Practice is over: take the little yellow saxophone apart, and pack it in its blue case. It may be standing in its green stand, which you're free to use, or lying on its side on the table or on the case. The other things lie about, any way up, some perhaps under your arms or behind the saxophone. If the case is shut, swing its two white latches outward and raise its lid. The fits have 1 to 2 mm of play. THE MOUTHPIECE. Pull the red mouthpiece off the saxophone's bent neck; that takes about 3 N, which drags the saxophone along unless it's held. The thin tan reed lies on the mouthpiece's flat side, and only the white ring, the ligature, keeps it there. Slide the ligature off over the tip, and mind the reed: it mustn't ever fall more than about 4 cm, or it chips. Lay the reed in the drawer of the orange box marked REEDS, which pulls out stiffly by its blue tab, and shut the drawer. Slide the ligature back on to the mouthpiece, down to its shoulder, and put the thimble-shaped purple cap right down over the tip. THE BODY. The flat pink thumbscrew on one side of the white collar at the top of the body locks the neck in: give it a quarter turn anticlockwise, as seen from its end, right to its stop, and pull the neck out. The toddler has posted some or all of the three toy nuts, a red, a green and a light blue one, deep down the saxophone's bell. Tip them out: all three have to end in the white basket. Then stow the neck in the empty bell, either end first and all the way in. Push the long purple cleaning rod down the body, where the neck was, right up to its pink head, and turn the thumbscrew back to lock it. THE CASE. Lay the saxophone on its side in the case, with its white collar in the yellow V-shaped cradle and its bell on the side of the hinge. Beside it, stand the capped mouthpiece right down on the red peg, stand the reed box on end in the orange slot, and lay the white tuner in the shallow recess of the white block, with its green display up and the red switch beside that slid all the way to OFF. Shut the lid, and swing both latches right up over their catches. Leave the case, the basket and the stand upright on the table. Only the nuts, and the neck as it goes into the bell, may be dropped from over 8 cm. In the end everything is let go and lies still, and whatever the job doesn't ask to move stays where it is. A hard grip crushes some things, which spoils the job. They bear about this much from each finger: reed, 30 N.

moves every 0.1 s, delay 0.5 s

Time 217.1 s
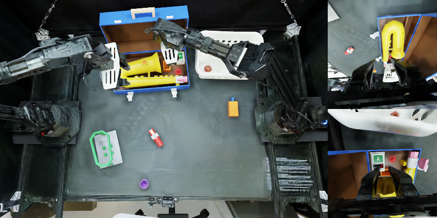C578 R510703350525597499508496400026 L469672317525597506495495600047

hold
hold
hold
R500495493
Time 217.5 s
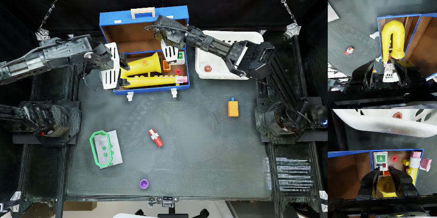C578 R510702353524597500508498400026 L469672317525597506495495600047

R501490486
R502480475500498499500
R503471465500496500500
R508470462501488499500
R514474463502482498500
R522476468504479497500
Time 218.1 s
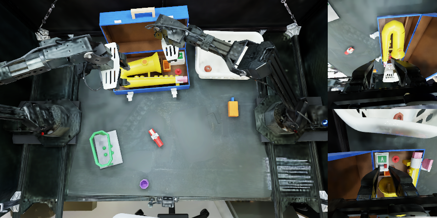C578 R510702354524597500507498400026 L469672317525597506495495600047

R526477469504479497500
R520484477503485498500
R522486478502486498500
R526486476502485497500
